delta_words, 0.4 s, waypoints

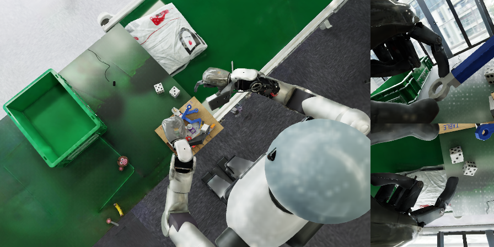R 68 974 300, -44 84 -33, -81 -21 54, 48, tips 95 92 104, 39 156 136, 15 103 70, -4 109 76, -20 105 68. L -37 1060 188, -26 93 27, 23 33 -92, 25, tips 94 -107 96, 40 -141 133, 15 -102 70, -3 -112 70, -17 -107 70. Camera 1236, -1 98 18, 100 1 0

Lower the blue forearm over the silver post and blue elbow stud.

R left 4 down 5 near 5 tipaway 4 cw 1 open 5 L right 20 up 8 away 14 tipaway 1 cw 4 tipleft 1 close 25t500501500i500500500m500500500
